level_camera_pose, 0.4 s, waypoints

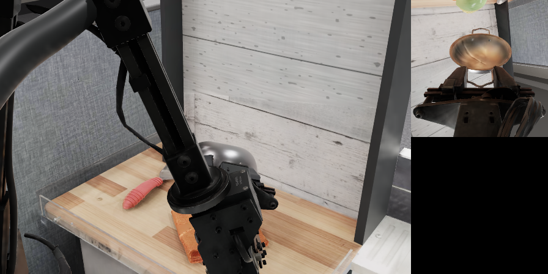R 23 279 458, 2 12 99, -98 -19 4, 36. Camera 403, 0 45 89, 100 0 0
R506570365502512599402481504036

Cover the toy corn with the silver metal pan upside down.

R505581365498509600400500498021
